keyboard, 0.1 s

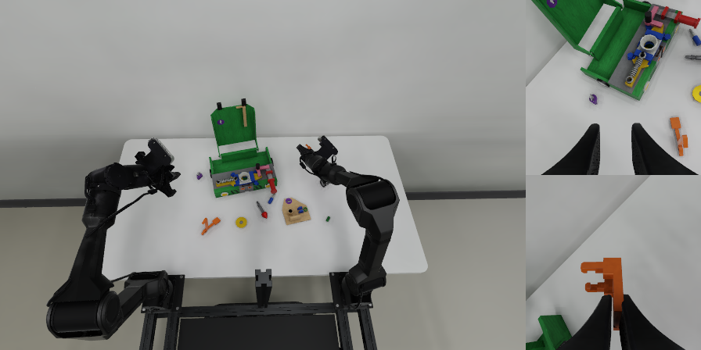R 180 886 604, -9 67 73, 72 56 -42, 5. L -253 675 399, 33 77 54, 67 22 -71, 19. Camera 991, 1 87 50, 100 -1 0

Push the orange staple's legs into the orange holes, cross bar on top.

R> a16 r2 s20 k3 j4 x5 L> x1
